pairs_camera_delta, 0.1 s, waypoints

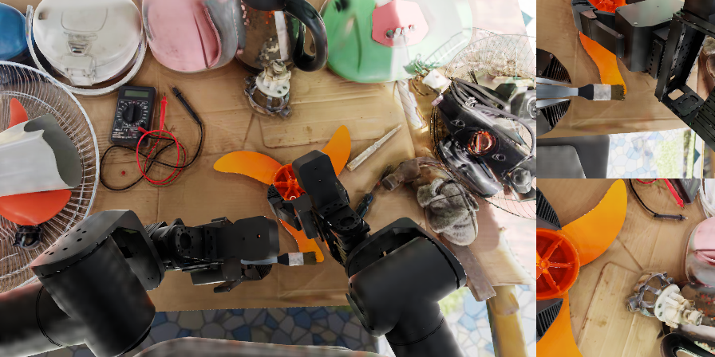R 42 4 842, -35 -38 86, 87 -47 14, 68. L -11 129 748, 52 21 83, 7 96 -29, 17. Camera 841, 0 -29 -96

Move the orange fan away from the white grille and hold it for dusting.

R: position x=+1 y=+0 z=+0 rotation rx=+0.0 ry=+0.1 rz=+0.0 grip=-37 | L: position x=-1 y=+0 z=+0 grip=-17
